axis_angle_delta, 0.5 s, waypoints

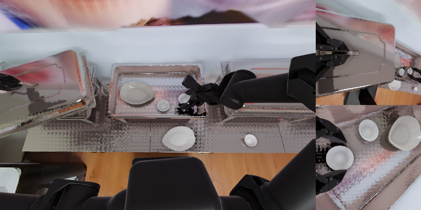R 448 -118 153, 23 41 -88, 87 -50 0, 77. L 405 575 420, 16 -44 -88, -94 -33 0, 10. Camera 147 6 903, 33 3 -94, 0 -100 -3

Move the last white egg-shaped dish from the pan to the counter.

right position: 0.0 0.5 2.3; rotation: -0.04 -0.62 0.78 1.9; gripper: 7.8
left position: 0.0 0.0 0.0; rotation: -0.24 0.56 0.79 0.1; gripper: 0.0
